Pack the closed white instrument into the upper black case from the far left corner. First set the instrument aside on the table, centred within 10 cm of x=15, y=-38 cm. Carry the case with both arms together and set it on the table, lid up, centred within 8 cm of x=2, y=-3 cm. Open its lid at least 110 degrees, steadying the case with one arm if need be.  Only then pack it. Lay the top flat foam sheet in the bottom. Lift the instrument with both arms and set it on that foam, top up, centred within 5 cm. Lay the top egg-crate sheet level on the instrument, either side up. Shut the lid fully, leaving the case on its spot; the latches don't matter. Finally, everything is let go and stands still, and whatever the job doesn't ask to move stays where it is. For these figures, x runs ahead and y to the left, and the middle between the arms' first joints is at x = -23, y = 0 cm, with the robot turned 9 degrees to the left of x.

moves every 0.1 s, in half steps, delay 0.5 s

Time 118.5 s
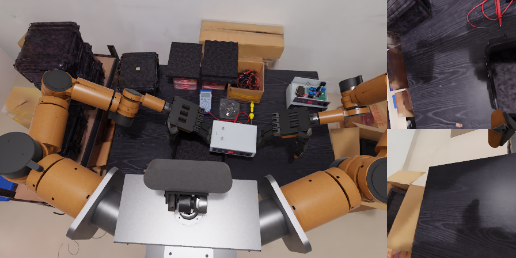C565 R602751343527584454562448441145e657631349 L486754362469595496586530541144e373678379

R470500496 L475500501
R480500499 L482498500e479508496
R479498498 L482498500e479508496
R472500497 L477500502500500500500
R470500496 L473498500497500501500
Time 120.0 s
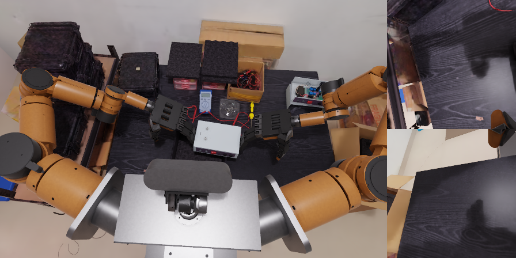C565 R583751341526584453560448440145e648632354 L467754362468594490585534540145e356674377

R481498497 L483498503
R483500498 L484498501499500502500
R481500497 L482498500
R481500497 L484498501499500502500
R483500498 L487498500
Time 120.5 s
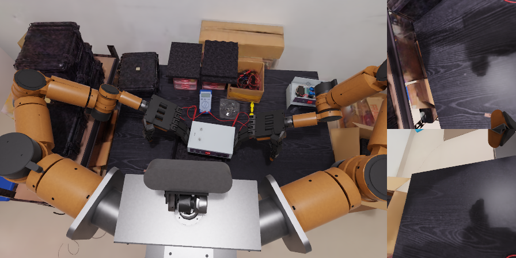C565 R576751340526584453560448439145e645633356 L460753361465593489585536539145e351674376

R486498497 L487498500e485510495
R487498498 L487498498499500502500e486512493
R489500499502502501500e480498504 L488500501
R489500499e480498504 L490500502
R490500497 L491500500
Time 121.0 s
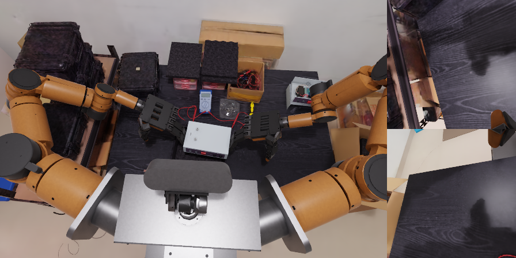C565 R571752340526584453560448439146e642633358 L456753362464593488584538539145e347672375

R489500499 L494498499
R491498500 L494498499
R494498499 L496498500499500502500
R494498499 L496498500
R494498499 L496498500e491516495
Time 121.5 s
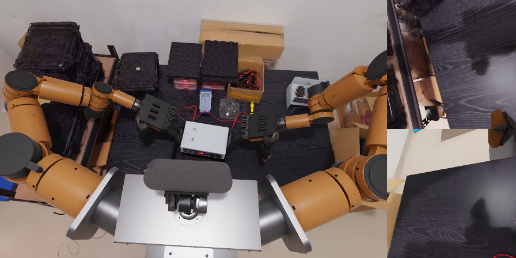C565 R568752340526585453559448438146e639633358 L453753362463592488584539539146e344673374

R494500499 L496498500e490520493
R494500499 L496502500
R494498499 L496500498
R494498499 L496498500
R494498499 L496498500
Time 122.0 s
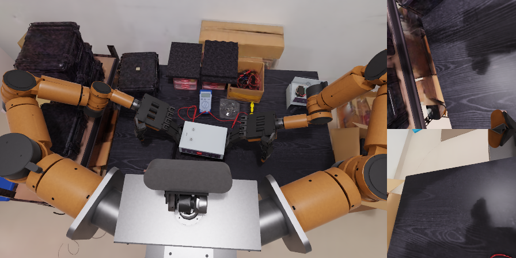C565 R566752339526585453559448438146e638633359 L451753362462592487583540539146e343672374

R496498500 L496498500
R496498500 L496498500499500502500
R494498499e486498502 L496498500
R494498499e484498501 L496498500e494516495
R496500500 L496498498e492520494
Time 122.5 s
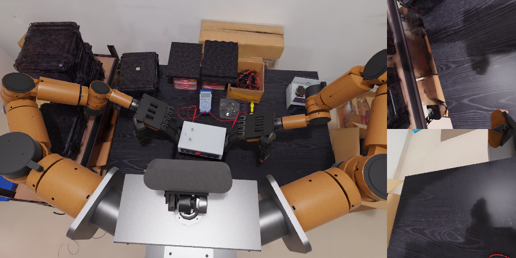C565 R565752339526585453559448438146e637633359 L450753362462592487583539539146e342674372

hold
hold
hold
hold
R497510501 L500512500
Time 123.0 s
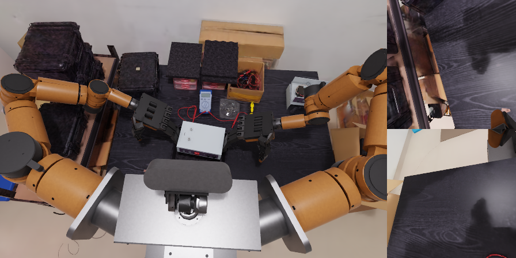C565 R564751339526585453559448438146e635633359 L449752362462591487583540539146e341675372

R497522501 L502524501
R496528498 L502528496
R496520498 L502520496
R498518499 L501520498
R499524502 L500524500
R498526499 L501528498
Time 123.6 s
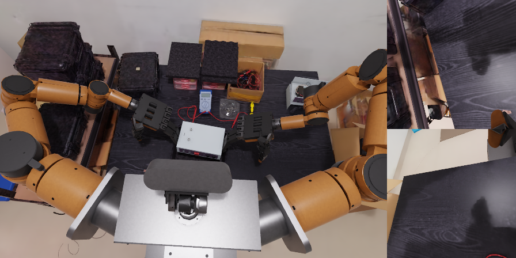C565 R564753339526585454559448438146e634635360 L449754362462592487583540539146e340677371

R498526499 L501528498e503532495
R498518499 L499518497e501526494
R498518499 L501518498
R500524500 L501524498
R500526500 L502528496
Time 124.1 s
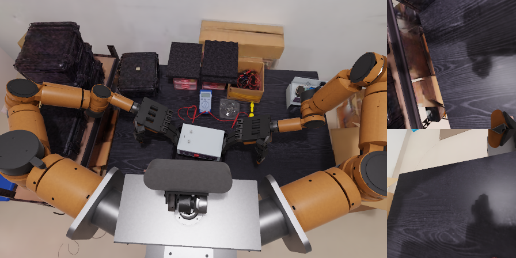C565 R563760339526585453559448438145e632641363 L449760362462592487583540539145e341682371

R498516499 L501518498
R498516499 L499516497
R497522501 L501520498
R500518500 L498518499
R503512499 L496514500
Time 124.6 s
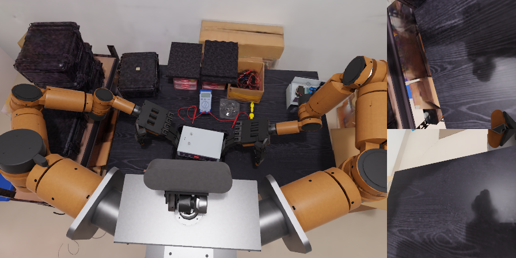C565 R564766339526585453559448438145e630647366 L449767362462592488583540539145e342688370

R507506499 L494508499
R510502498 L491502500
R511500496 L488500501
R511500496 L487500503
R508498497 L492496503
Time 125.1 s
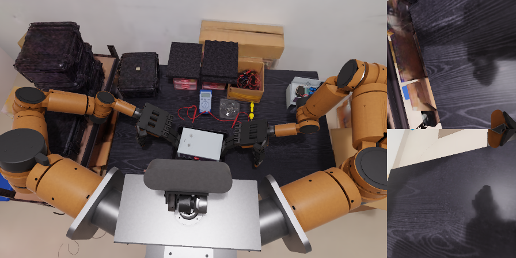C565 R564771339526585453559448438146e629652367 L448772362462592487583540539146e342691369

R507494499 L495494502
R504484500 L496484500
R502474501 L498474499
R500480500 L499480502
R500480500 L499480502
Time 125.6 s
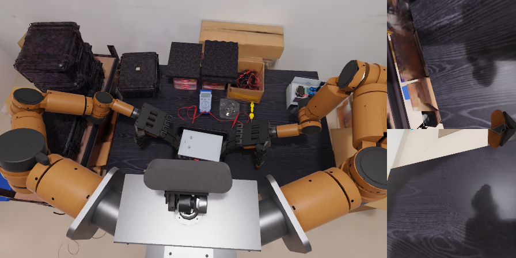C565 R566771338525585453559448438150e630652367 L446772362462592487583540538150e340691368

R502474501 L500474500
R501472503 L499472502
R502472501 L499472502e494494499
R500472500 L499472502e495494497
R499482502 L501484503
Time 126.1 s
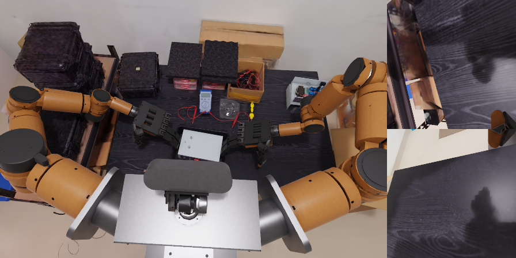C565 R567767338525585453559448438150e632648366 L445768362462591487583540538151e339688369

R502482501 L499482502
R502476501 L498476499
R499472502 L499472502
R500472500 L499472502
R502472501 L499472502
